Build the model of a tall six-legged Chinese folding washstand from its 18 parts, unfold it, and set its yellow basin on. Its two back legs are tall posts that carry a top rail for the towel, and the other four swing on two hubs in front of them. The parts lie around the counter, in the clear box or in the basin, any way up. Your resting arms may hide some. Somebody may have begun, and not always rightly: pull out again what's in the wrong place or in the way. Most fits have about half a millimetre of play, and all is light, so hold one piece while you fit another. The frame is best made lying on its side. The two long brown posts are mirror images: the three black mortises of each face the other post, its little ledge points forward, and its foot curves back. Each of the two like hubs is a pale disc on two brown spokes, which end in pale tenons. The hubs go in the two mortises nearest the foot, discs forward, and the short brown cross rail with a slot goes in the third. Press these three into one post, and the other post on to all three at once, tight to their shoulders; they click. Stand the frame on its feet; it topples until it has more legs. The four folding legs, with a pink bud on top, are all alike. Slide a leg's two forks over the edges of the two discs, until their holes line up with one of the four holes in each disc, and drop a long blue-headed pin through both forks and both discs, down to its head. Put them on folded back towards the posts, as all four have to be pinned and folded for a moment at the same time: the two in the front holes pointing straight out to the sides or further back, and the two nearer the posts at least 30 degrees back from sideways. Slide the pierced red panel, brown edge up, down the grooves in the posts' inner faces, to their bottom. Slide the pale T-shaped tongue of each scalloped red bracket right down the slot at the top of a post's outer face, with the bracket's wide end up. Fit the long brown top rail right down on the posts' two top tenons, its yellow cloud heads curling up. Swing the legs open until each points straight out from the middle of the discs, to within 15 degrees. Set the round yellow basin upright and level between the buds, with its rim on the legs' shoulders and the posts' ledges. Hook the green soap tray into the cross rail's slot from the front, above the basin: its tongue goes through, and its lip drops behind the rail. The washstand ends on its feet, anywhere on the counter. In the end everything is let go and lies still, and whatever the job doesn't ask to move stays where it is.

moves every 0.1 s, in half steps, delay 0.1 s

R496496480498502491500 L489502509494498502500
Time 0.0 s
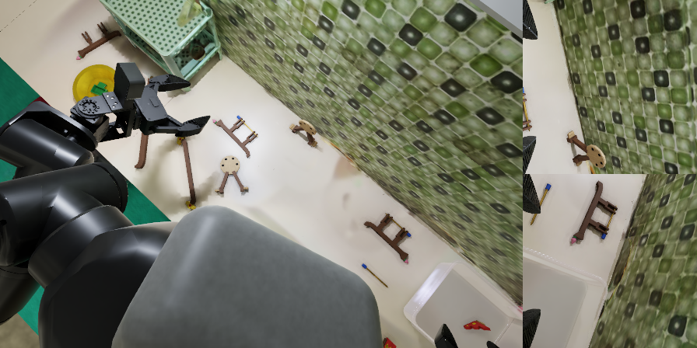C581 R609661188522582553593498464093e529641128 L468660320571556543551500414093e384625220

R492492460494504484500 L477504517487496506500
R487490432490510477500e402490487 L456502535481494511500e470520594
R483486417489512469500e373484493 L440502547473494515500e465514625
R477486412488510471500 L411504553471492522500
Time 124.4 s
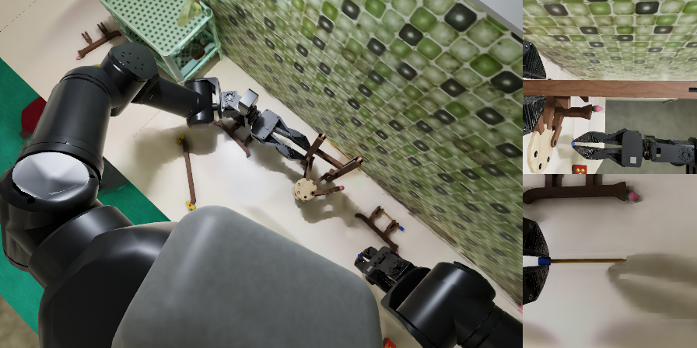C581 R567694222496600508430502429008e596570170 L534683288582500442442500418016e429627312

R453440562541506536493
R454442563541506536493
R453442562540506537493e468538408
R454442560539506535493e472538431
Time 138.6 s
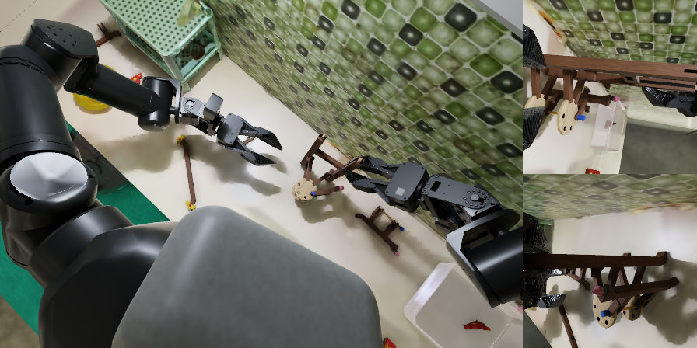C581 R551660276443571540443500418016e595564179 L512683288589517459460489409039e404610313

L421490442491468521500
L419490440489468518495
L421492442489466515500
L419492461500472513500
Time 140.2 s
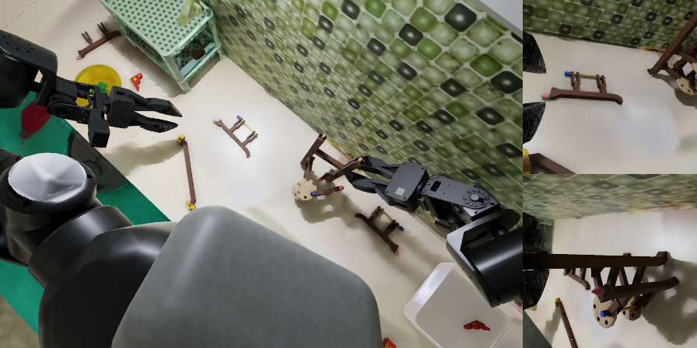C581 R551660276443571540443500418016e595564179 L444680317575566502445565447029e372566285

L416490620559544526500
L415490618555546527500
L416490614552548527500
L415498613549548529500
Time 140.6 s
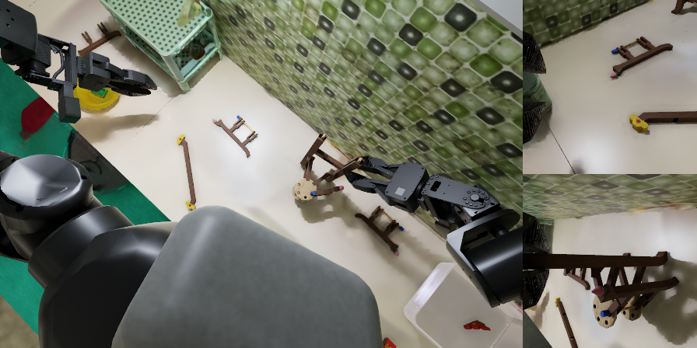C581 R551660276443571540443500418016e595564179 L425680339563578507422563498029e371567284

L416506607546546529500
L412518600542542533500
L407530591539538535500
L405540582534536537500
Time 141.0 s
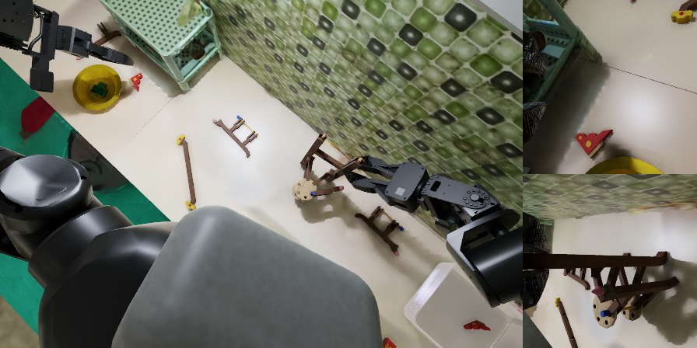C581 R551660276443571540443500418016e595564179 L406682360547587516417537542029e374570289

L399548576531534539500
L397554573527534543500
L394554573525534544500
L403550568522532541500
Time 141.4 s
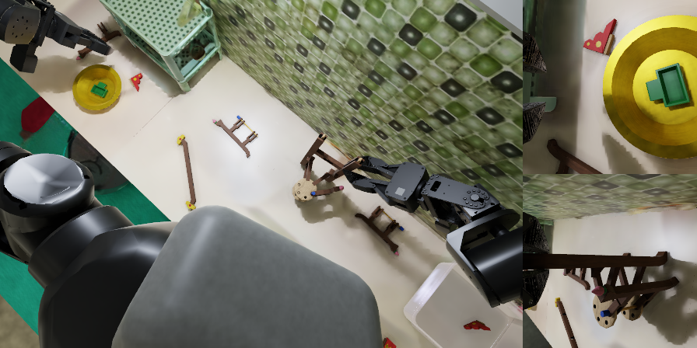C581 R551660276443571540443500418016e595564179 L386691378526593527426501568029e377575296

L406546560518528540500
L429536546511522531500
L445528531507516523500
L471516515503508513500
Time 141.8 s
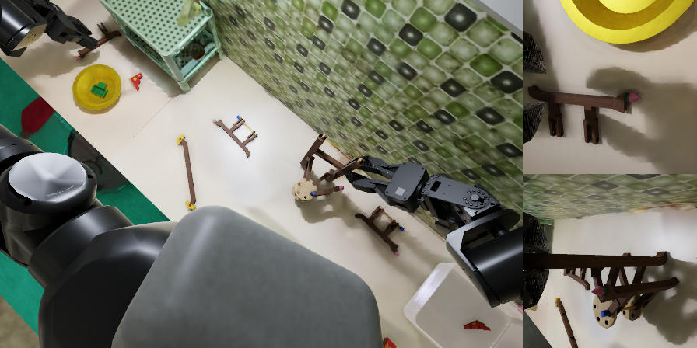C581 R551660276443571540443500418016e595564179 L371699390509593536443476579029e382583302

L486508502
L495502497
L496502495
L496502495
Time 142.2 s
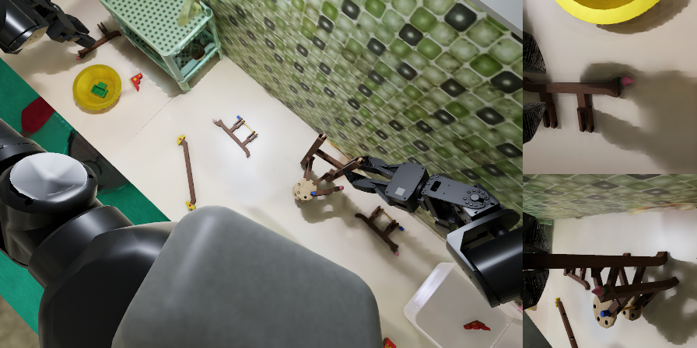C581 R551660276443571540443500418016e595564179 L368700391507593536446473580029e383585304

L496502495
L496502495
L496502495
L497502497
L496500498
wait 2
L498510504
L499520508
L503534513502500499500
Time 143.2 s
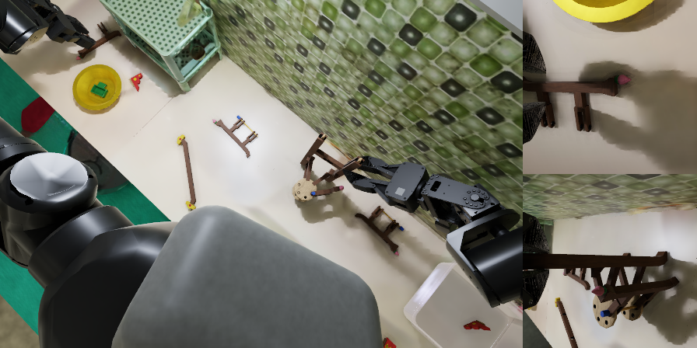C581 R551660276443571540443500418016e595564179 L368701392506593536446473580029e384587304

L503542516
L500542513
L500536513
L499524508
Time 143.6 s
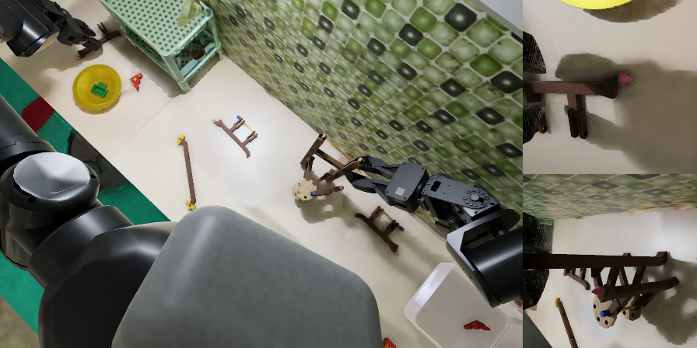C581 R551660276443571540443500418016e595564179 L369708395507593537446473579029e389594308

L498518504
L498508501
L500504500
hold
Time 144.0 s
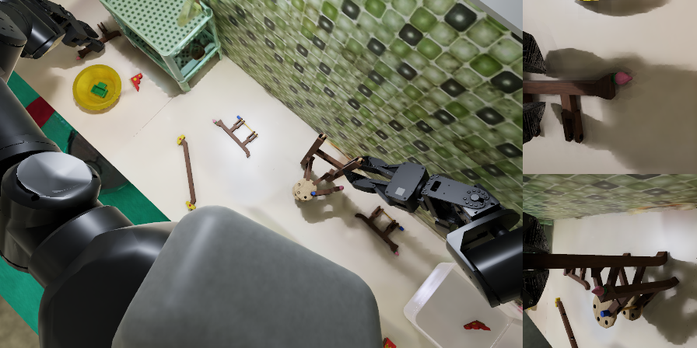C581 R551660276443571540443500418016e595564179 L368711396507593537446472579029e392599309

hold
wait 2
L501500502500500500471
L500500500500500500471
L500500500500500500480
